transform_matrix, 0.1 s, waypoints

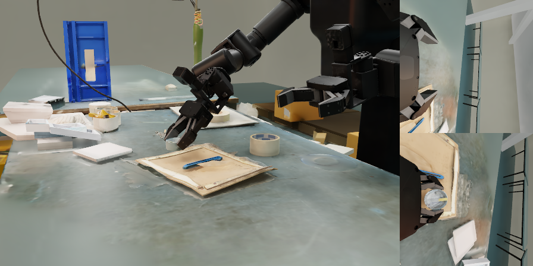R 572 61 58, 67 21 -71, 30 -95 0, 54. L 429 400 201, 95 19 -25, 19 -98 1, 107. Camera 860 1074 346, -32 -91 -24, -94 33 0
right matrix: 0.676 0.300 0.673 0.572 0.212 -0.954 0.212 0.061 0.706 0.000 -0.708 0.058; gripper: 0.054
left matrix: 0.244 0.194 0.950 0.429 0.058 -0.981 0.185 0.400 0.968 0.010 -0.250 0.201; gripper: 0.107

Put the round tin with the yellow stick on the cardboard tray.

right matrix: 0.672 0.317 0.669 0.574 0.223 -0.948 0.226 0.075 0.706 -0.002 -0.708 0.048; gripper: 0.013
left matrix: 0.238 0.181 0.954 0.429 0.049 -0.984 0.174 0.400 0.970 0.006 -0.243 0.201
